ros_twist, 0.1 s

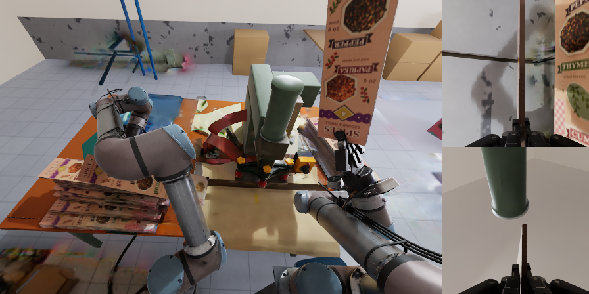R 289 -248 584, 56 46 69, -68 73 6, 8. L 392 511 281, -90 15 -41, 41 -2 -91, 7. Camera -87 72 920, 68 1 -73, 4 -100 2

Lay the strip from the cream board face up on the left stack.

right_twist: {linear: {x: -0.020, y: 0.032, z: -0.028}, angular: {x: -0.01, y: 0.01, z: 0.09}}
right_gripper: {position: 0.000}
left_twist: {linear: {x: 0.022, y: 0.056, z: -0.004}, angular: {x: 0.00, y: 0.00, z: 0.00}}
left_gripper: {position: 0.000}
